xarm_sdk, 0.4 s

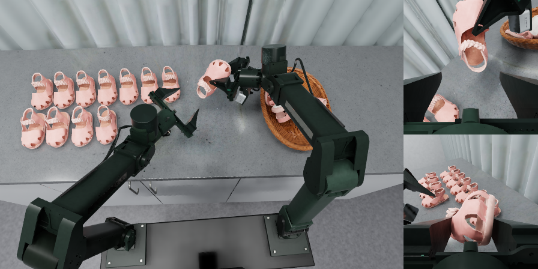R 443 -59 228, 38 85 -36, 89 -45 -12, 51. L 372 34 209, 74 -62 -25, -66 -63 -41, 83. Camera -23 17 823, 41 -3 -91, -7 -100 0
right.set_servo_cartesian([442.8, -59.3, 227.9, -161.5, -67.4, 45.9])
right.set_gripper_position(515)
left.set_servo_cartesian([372.3, 34.4, 208.8, -120.8, -61.4, -102.2])
left.set_gripper_position(840)

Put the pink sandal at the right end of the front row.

right.set_servo_cartesian([440.4, -53.7, 232.0, -158.7, -69.2, 41.9])
right.set_gripper_position(455)
left.set_servo_cartesian([380.0, 27.3, 208.2, -121.3, -64.6, -98.9])
left.set_gripper_position(847)
